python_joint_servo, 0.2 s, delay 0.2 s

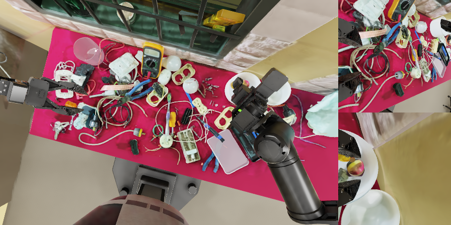R joints -18 -41 40 -103 -89 23 -67, 480 -246 41, 53 -19 -83, -34 -94 0, 43. L joints 33 59 14 -100 13 -14 -73, 262 311 110, 0 -73 -69, -100 3 -3, 50. Camera 307 1 760, -1 2 -100, 25 -97 -2
right.servo_j([-0.318, -0.711, 0.693, -1.803, -1.557, 0.409, -1.163])
right.gripper.move(0.043)
left.servo_j([0.582, 1.031, 0.251, -1.752, 0.224, -0.250, -1.282])
left.gripper.move(0.050)

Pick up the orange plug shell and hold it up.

right.servo_j([-0.316, -0.723, 0.686, -1.839, -1.579, 0.412, -1.194])
left.servo_j([0.671, 1.065, 0.346, -1.695, 0.131, -0.307, -1.298])
left.gripper.move(0.049)
